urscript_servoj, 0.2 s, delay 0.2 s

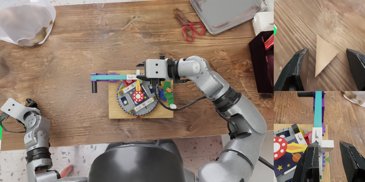R joints -51 -49 37 -5 28 18 48, 309 -10 172, 18 83 -53, 96 -3 28, 27. L joints -4 42 10 18 -61 13 36, 251 437 12, 50 66 -56, 80 -60 1, 51. Camera 106 9 737, 24 -1 -97, -5 -100 0
servoj([-0.8976, -0.8499, 0.6534, -0.0885, 0.4939, 0.3147, 0.8409]) # right
rq_move(168) # right
servoj([-0.0676, 0.7343, 0.1714, 0.3211, -1.0567, 0.2341, 0.6363]) # left
rq_move(91) # left

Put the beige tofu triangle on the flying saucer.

rq_move(165) # right
servoj([-0.0742, 0.7292, 0.1625, 0.3373, -1.0454, 0.2263, 0.6271]) # left
rq_move(88) # left
